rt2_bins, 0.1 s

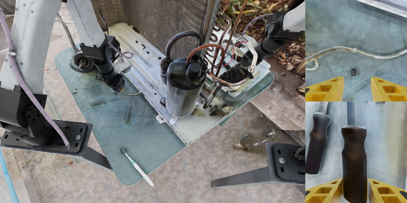R 477 -291 47, 20 25 -95, 79 -62 0, 26. L 300 267 44, 2 -1 -100, -47 -89 1, 29. Camera -89 7 722, 44 12 -89, 13 -99 -7

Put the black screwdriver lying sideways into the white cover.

0 128 128 127 128 128 128 255 128 128 127 128 128 128 180
